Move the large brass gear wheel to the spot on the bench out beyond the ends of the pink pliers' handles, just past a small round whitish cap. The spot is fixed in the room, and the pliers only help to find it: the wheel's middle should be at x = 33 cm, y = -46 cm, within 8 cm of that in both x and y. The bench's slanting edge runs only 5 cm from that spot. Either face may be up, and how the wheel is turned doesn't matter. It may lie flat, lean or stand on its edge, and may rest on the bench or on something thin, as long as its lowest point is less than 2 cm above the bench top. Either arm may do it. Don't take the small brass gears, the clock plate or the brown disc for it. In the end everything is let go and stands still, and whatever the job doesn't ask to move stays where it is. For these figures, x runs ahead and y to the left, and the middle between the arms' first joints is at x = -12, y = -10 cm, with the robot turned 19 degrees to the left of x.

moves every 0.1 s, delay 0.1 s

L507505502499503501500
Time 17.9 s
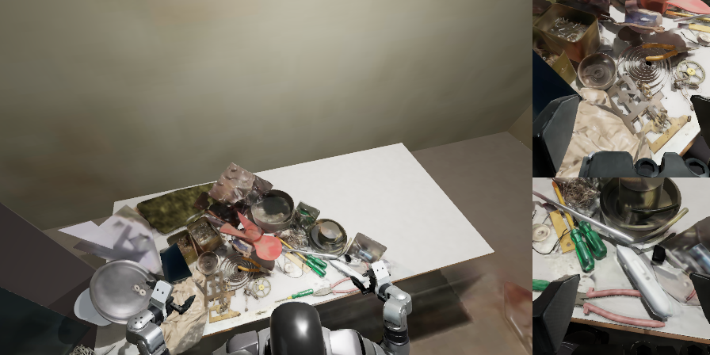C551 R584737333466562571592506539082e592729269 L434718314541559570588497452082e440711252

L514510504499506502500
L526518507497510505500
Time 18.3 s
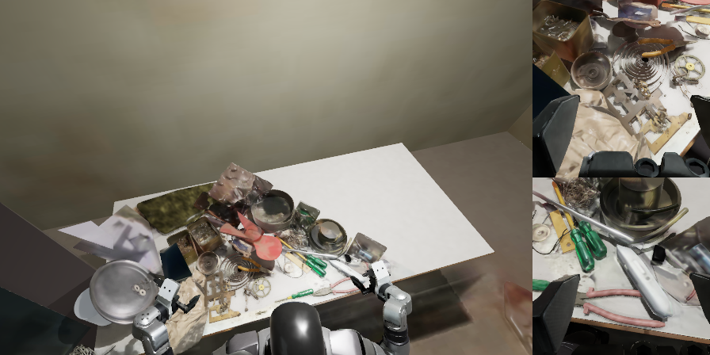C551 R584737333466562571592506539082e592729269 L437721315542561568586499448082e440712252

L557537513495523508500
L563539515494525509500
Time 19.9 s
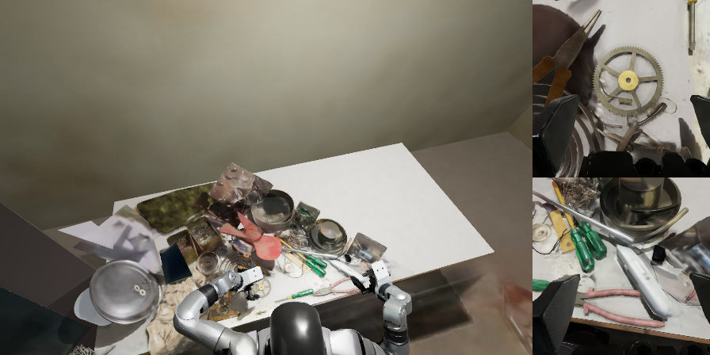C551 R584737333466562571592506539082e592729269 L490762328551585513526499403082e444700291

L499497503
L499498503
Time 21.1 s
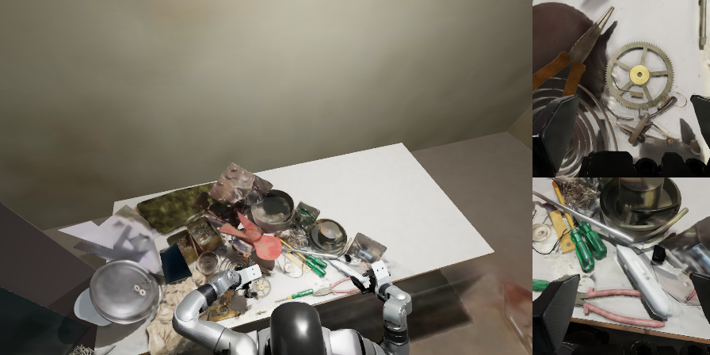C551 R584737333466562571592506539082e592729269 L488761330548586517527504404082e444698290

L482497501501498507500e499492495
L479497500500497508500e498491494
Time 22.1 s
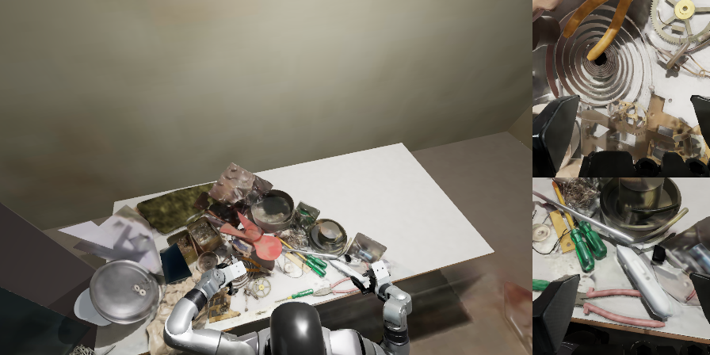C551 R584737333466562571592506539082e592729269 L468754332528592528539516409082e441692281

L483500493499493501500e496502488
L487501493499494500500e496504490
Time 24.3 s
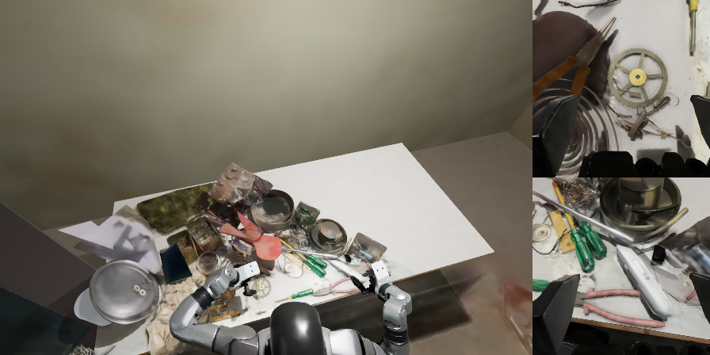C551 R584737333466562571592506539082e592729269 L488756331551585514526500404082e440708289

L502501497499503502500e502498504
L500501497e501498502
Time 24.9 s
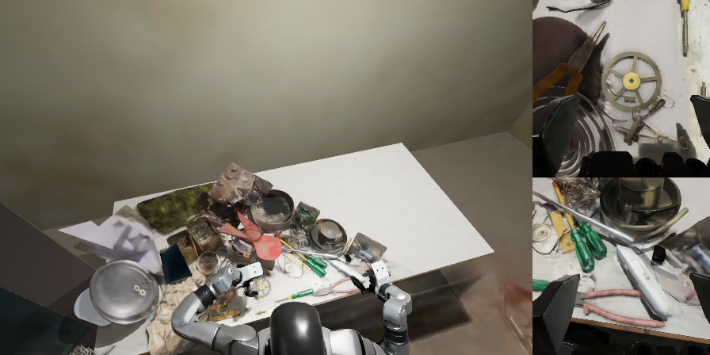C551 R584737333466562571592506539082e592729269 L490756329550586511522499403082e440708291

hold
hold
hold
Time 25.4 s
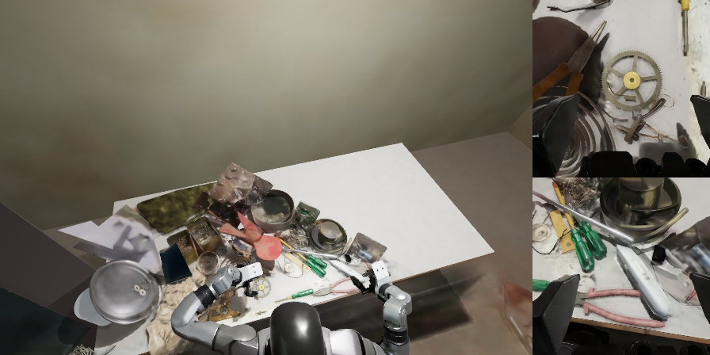C551 R584737333466562571592506539082e592729269 L490756329550586511522500403082e440708290

hold
L502511501
L504522501
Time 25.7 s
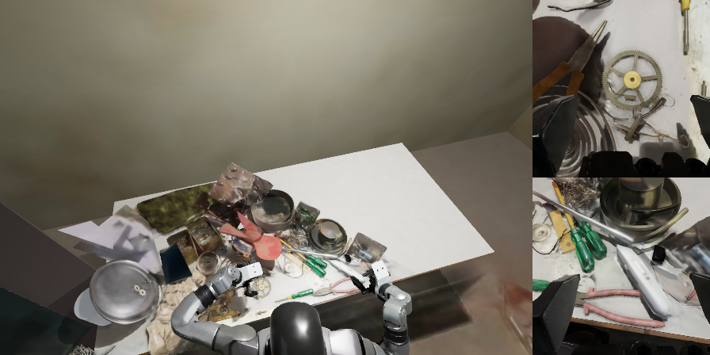C551 R584737333466562571592506539082e592729269 L490756329550586511522500403082e440708291

L506532501
L504535502
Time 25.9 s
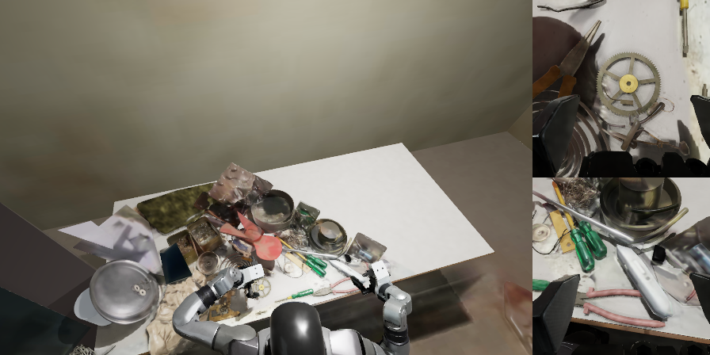C551 R584737333466562571592506539082e592729269 L491760329550586510521499402082e441711291

L504529502
L502521502501500501500
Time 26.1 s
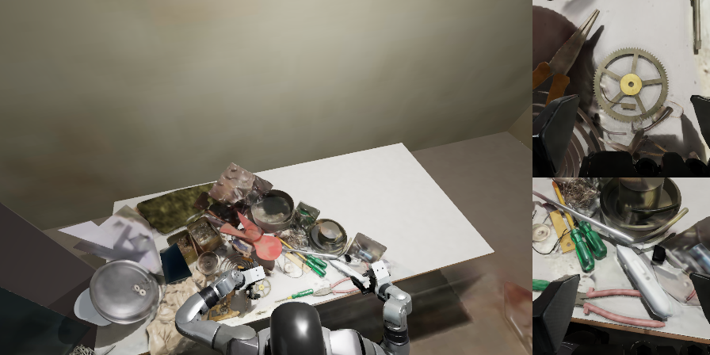C551 R584737333466562571592506539082e592729269 L492766329550586510522499403082e441714292

L501512501
L500506500
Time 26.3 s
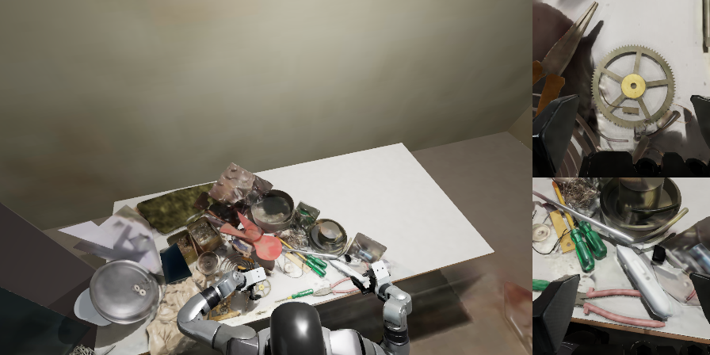C551 R584737333466562571592506539082e592729269 L492769330549586511522500403082e442716293

L501503500
L501502499
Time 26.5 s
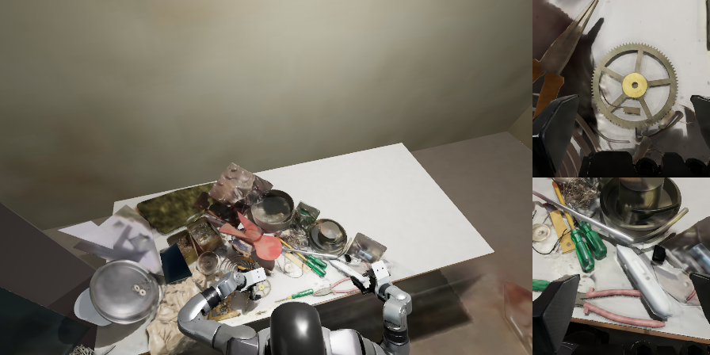C551 R584737333466562571592506539082e592729269 L492770330549586511522500403082e442716293

L501502499
hold
hold
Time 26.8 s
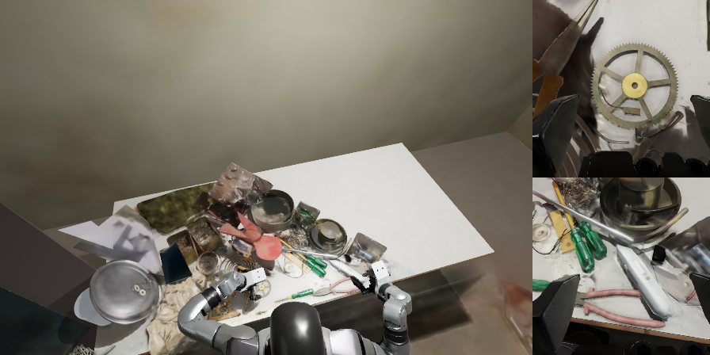C551 R584737333466562571592506539082e592729269 L492770330549586511522500403082e442716293

hold
hold
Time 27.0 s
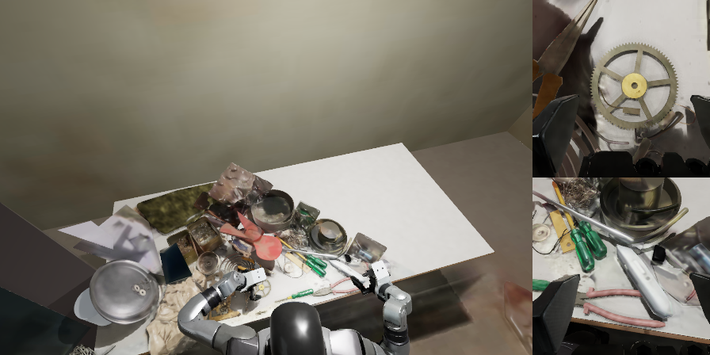C551 R584737333466562571592506539082e592729269 L492770330549586511522500403082e442716293

hold
L501507500
L502514500499501500500
L502515501
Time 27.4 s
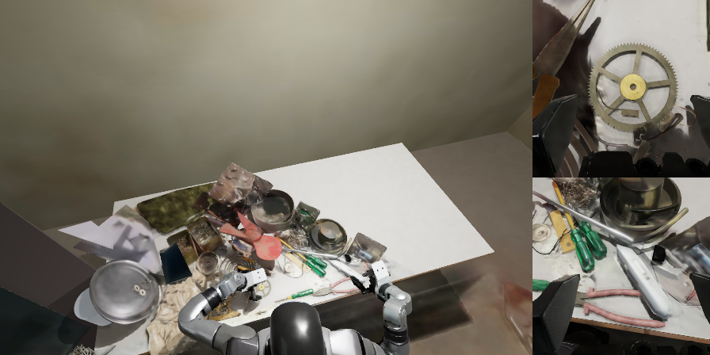C551 R584737333466562571592506539082e592729269 L493772329549586511522499402082e443717293

L500512501
L502509501
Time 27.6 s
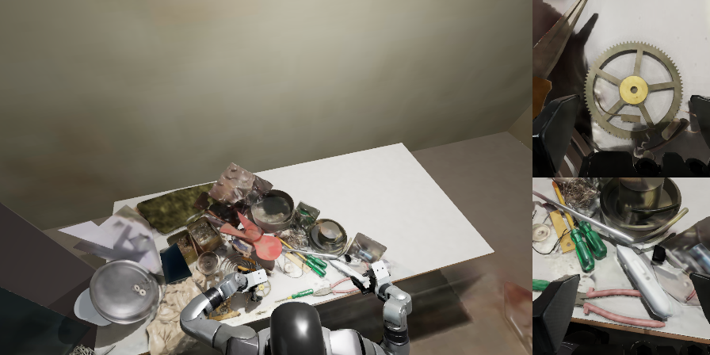C551 R584737333466562571592506539082e592729269 L493774330550586510521499402082e443719293

L504507502
L505504502
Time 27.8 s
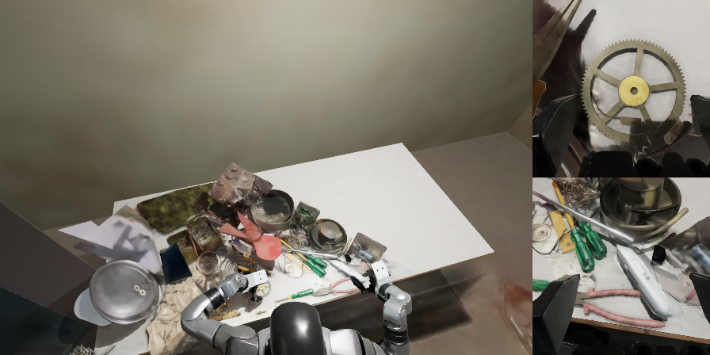C551 R584737333466562571592506539082e592729269 L494775330550586510521499402082e444720294

L504503502
L501503501
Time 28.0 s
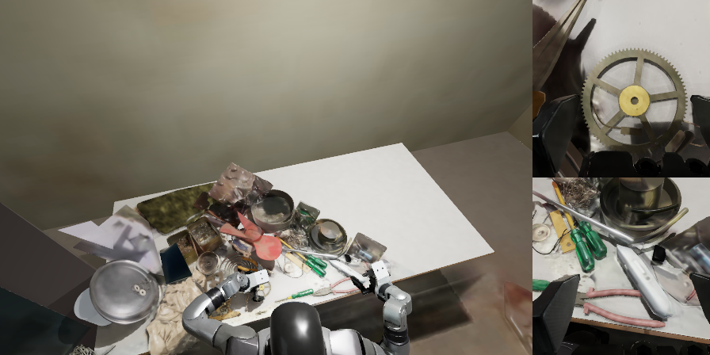C551 R584737333466562571592506539082e592729269 L496776330551586510521499402082e444721294

L499503500
L497503499
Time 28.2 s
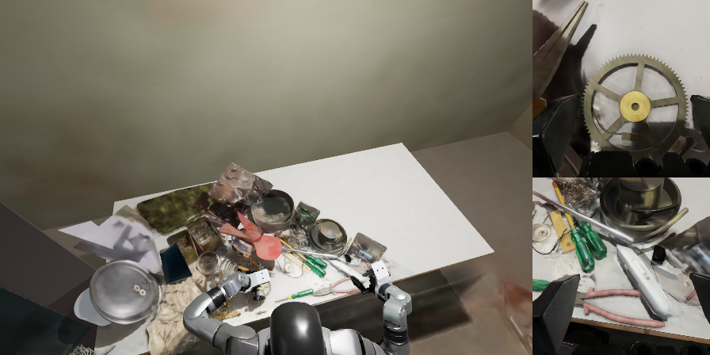C551 R584737333466562571592506539082e592729269 L496776330551586510520500402082e445721295

L497503499
L497503499
L497503499
L497503500
L497503499
L495503499
L493503499
L494503499500499502460
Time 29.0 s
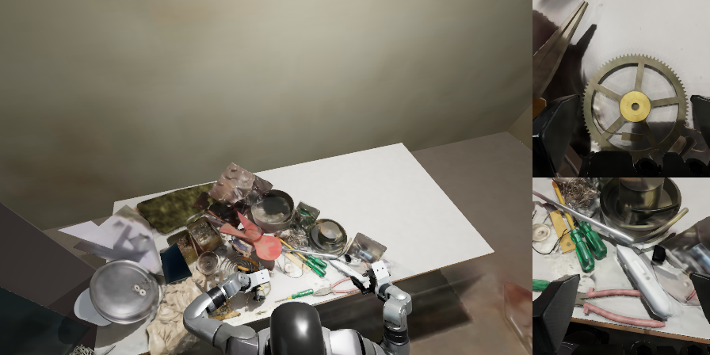C551 R584737333466562571592506539082e592729269 L496776330551586510520500402082e445721295

L494503499500499502460
L494503500500499502460
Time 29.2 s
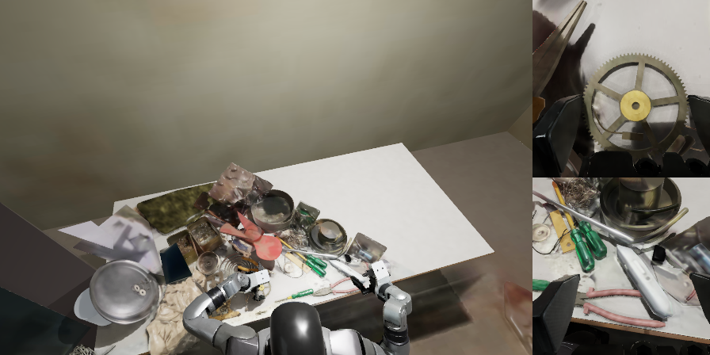C551 R584737333466562571592506539082e592729269 L496776330551585510520499402077e445721295

L494503500500499502460
L494503500499499502460
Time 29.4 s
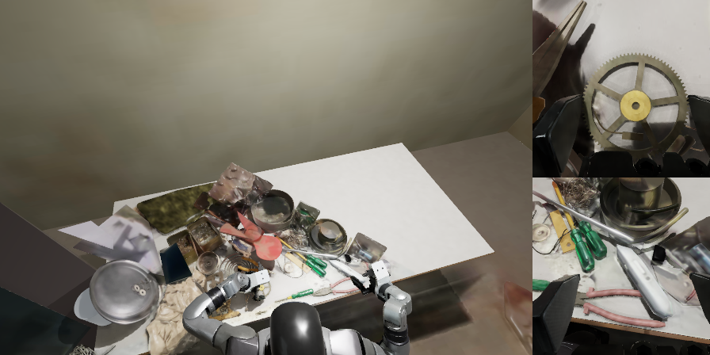C551 R584737333466562571592506539082e592729269 L496776330551585510520500402077e445721294

R497500500502498498460 L497501500
R494499499505495496460 L501500499
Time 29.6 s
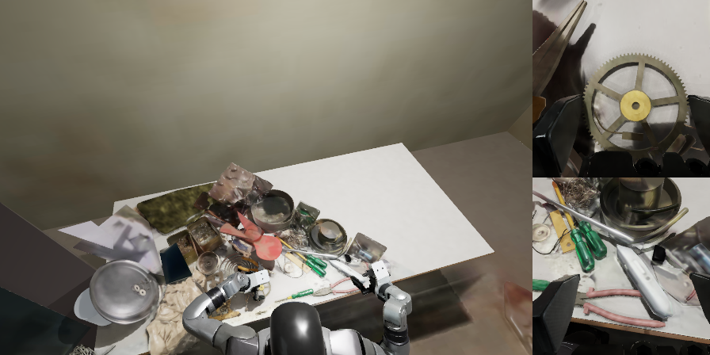C551 R584737333466562571592506539082e592729269 L496776330551585510520500402077e444721294

R488498499509491492473 L507497499
R484497499513489489492 L512495499
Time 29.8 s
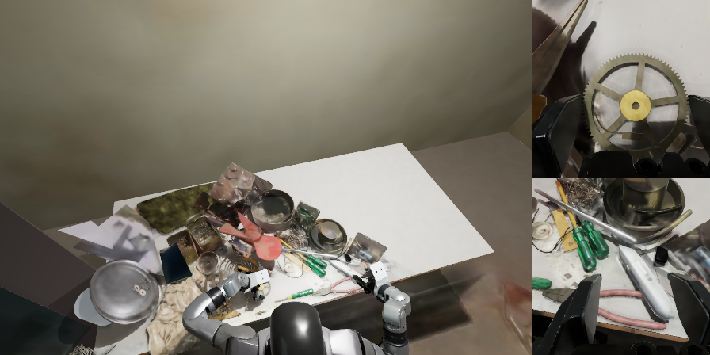C551 R583738333465561571591503542046e591730267 L496776330550586510520500402077e445721295

R479495499517485484500 L513491497
R476494499520482481500 L514487494499502497490
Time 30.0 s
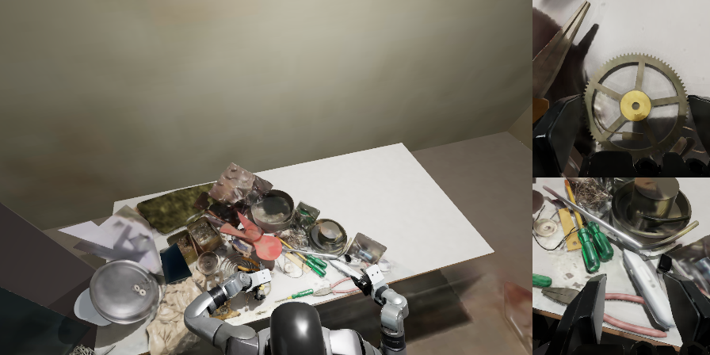C551 R580738332463557573588495548041e589732264 L497775331547587511522500402077e445721296

R473494500522480480500 L518479492498504495490
R472494500522480480500 L521473491498505494490
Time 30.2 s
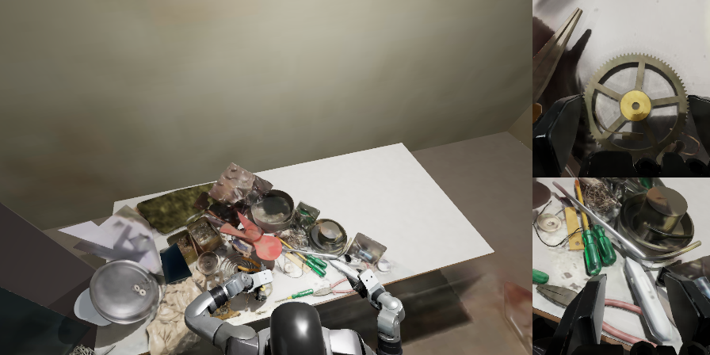C551 R576737331461552576581480555041e586734260 L498774329548587510521499402077e446721296

R471494499522480479500e487504481 L525466488498506493490
R470495498522479479500e489502484 L529462483497507492490
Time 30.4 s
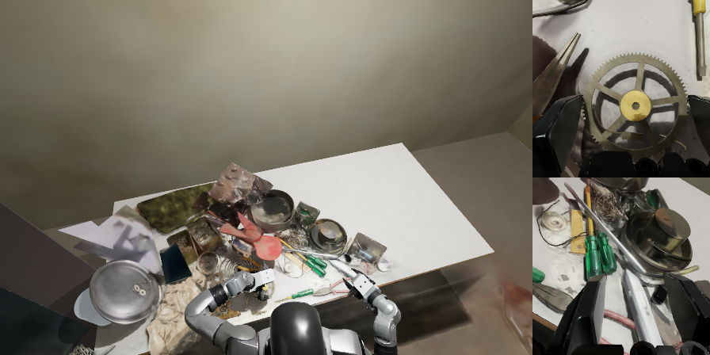C551 R571736331457546578571464560041e583736257 L501770328550586508519498402077e446720298

R469495497522479480500 L531459483496508492490
R469496497522479481500 L532458483496509492490
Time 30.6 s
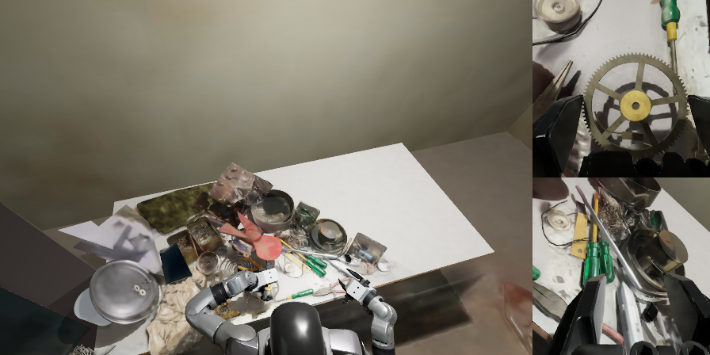C551 R567736331453541578559448562041e581736254 L505763326553585505515496401077e447718299

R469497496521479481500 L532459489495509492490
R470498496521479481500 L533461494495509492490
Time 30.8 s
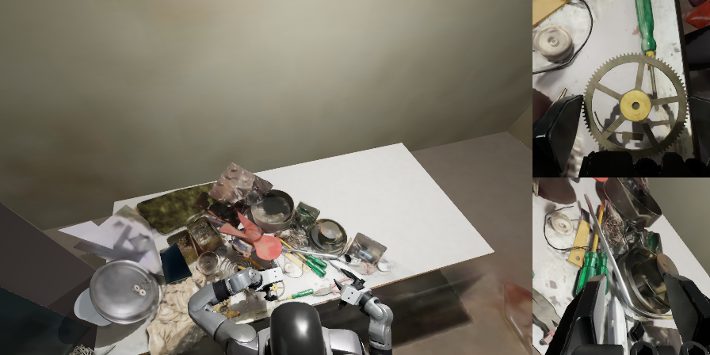C551 R562735330448535578545434560041e579737253 L511756324557582501510495401069e449717303

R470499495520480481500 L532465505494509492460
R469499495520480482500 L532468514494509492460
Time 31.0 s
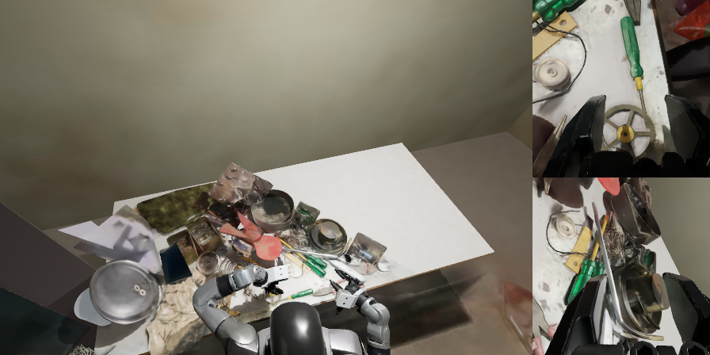C551 R557735329443532576530422556041e578738253 L517750324560580496504493400036e452715307

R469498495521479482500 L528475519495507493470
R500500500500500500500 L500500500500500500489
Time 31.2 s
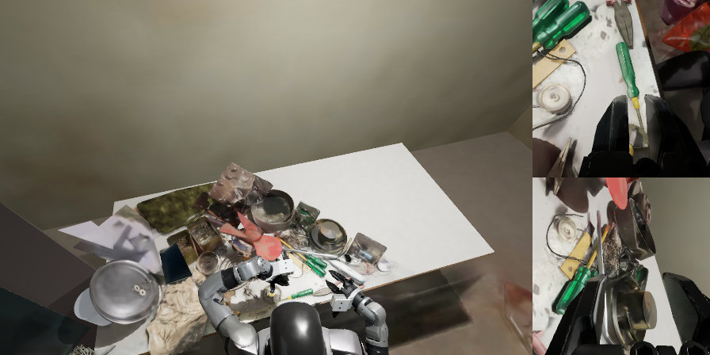C551 R552734329438530573514413548041e578739254 L522745326563577490498488401006e456714311

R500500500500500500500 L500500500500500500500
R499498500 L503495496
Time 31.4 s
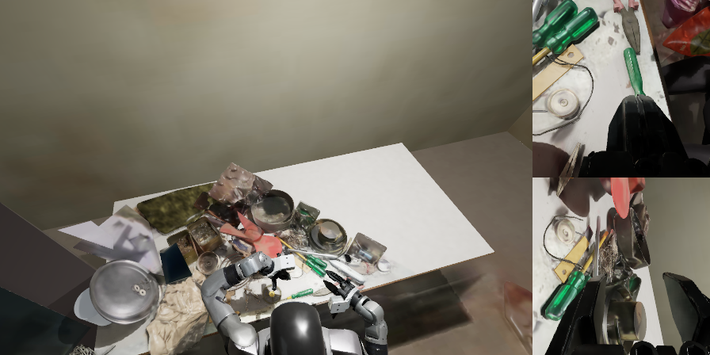C551 R552734329438529572511412546041e578739255 L521746328562578491501488401000e458713312

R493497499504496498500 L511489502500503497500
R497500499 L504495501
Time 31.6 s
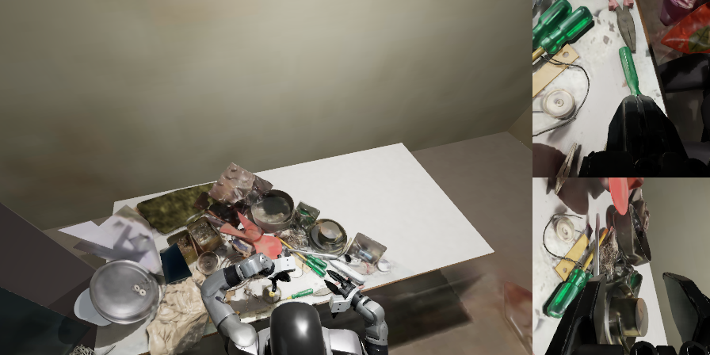C551 R552734329437529572511411545041e578739255 L522745327563577489498488401000e457713312

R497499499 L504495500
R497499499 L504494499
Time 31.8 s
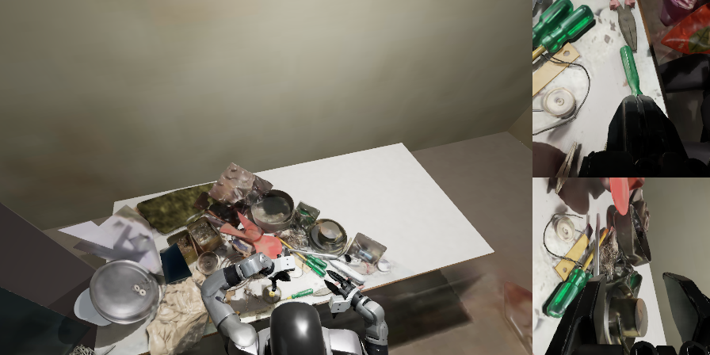C551 R552734329437529572510411545041e578739255 L522745328562577489499487401000e458713312

R497499499 L504494499501502498500
R498499499 L504495499
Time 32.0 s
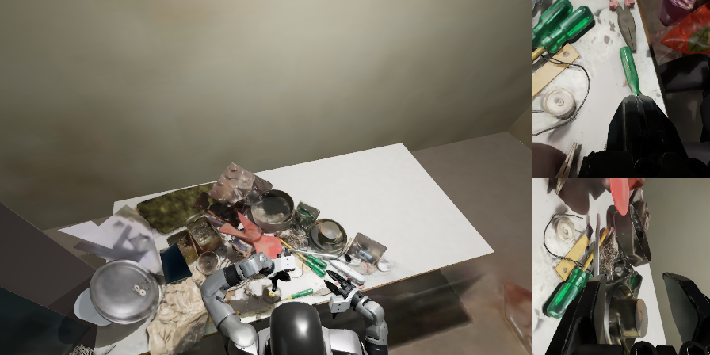C551 R552734329437529572510411545041e578739255 L522745328563577489498487401000e458713312

L503496500
L501498500
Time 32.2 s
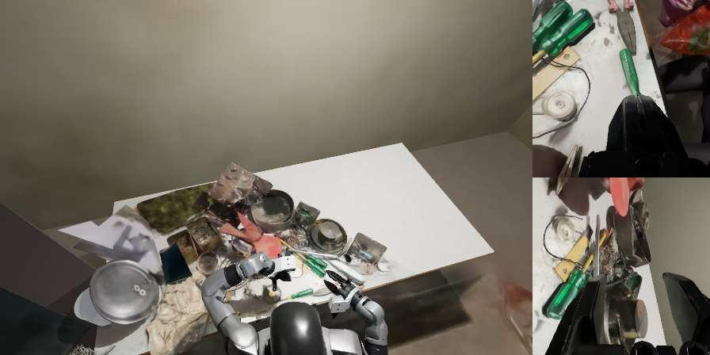C551 R552734329437529572510411545041e578739255 L523744328563577489498488401000e458713312

hold
hold
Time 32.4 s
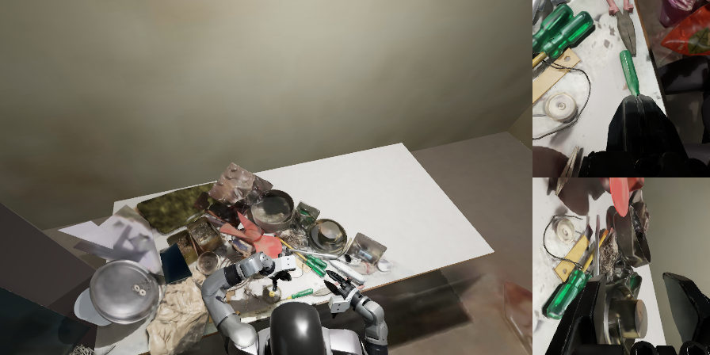C551 R552734329437529572510411545041e578739255 L523744328563577489497488401000e458713312

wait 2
L492507495501502502540
L484513491502504504540
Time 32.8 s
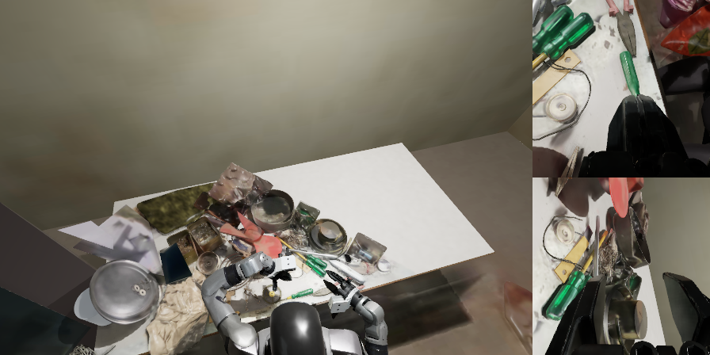C551 R551734329437529572511411545041e578739255 L523744328564576489497488401006e457713312

L472526485505510509540
L465535482508515512540
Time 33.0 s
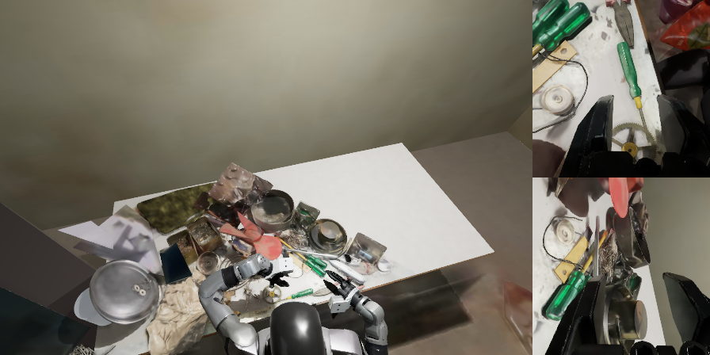C551 R551734329437529572511411545041e578739255 L521745327562577489497488401031e456713311

L466539488510518515538
L471539496510520516522
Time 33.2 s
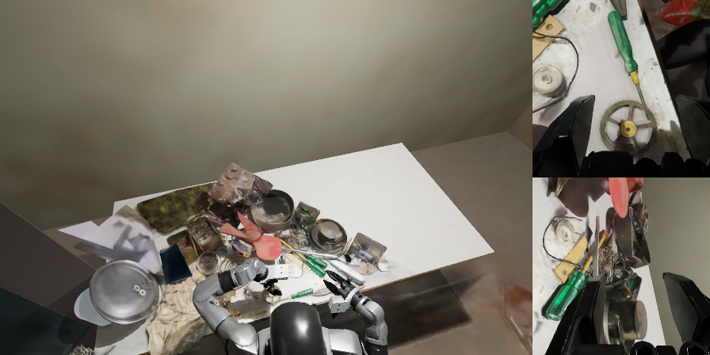C551 R551734329437529572511411545041e578739255 L513753323554583487488493401067e452713307

L478534503509519515507
L481529508509516514500
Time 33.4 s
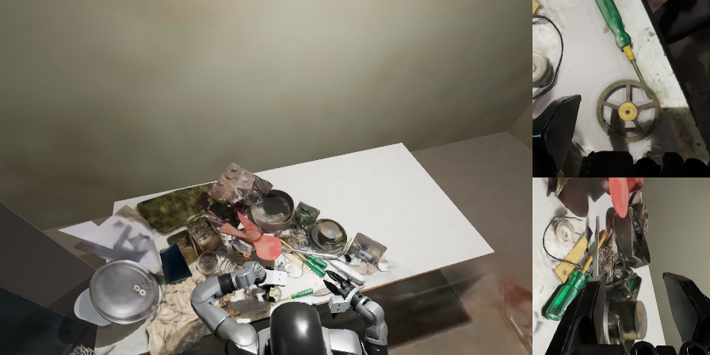C551 R551734329437529572511411545041e578739255 L509759322544588486476496403080e451712307

L485523508507512511500
L489519505506510509500
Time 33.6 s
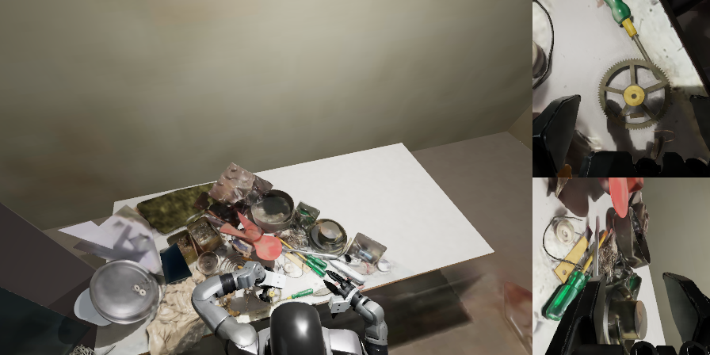C551 R551734329437529572511411545041e578739255 L505763324536592487468499405081e452713307

L492514504504507506500
L494509503503505505500
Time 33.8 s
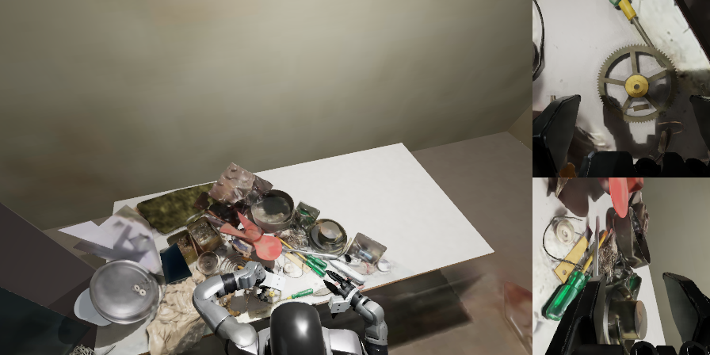C551 R551734329437528572511411545041e578739255 L504766324531594488463500407081e452713308

L496505502502503503500
L498503500
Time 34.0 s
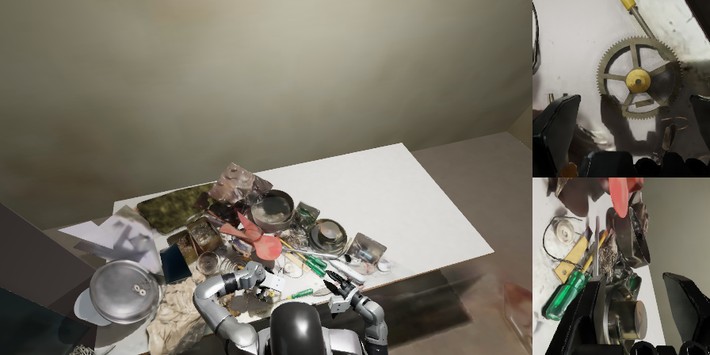C551 R551734329437528572511411545041e578739255 L503768325529595488461500408081e452713308

hold
hold
